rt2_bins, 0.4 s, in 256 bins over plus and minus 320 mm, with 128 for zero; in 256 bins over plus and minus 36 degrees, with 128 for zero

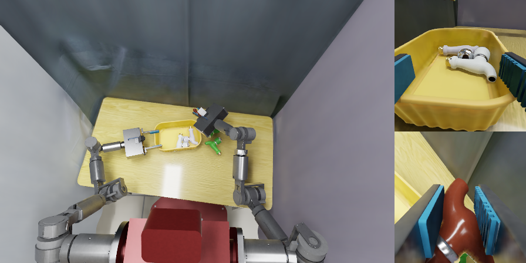R 588 -37 163, 63 50 -60, 73 -64 23, 25. L 472 161 73, 27 -95 -13, -96 -28 0, 74. Camera 76 -43 1124, 39 0 -92, 3 -100 1

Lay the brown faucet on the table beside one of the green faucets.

0 129 77 108 112 130 96 255 128 128 128 128 128 128 0
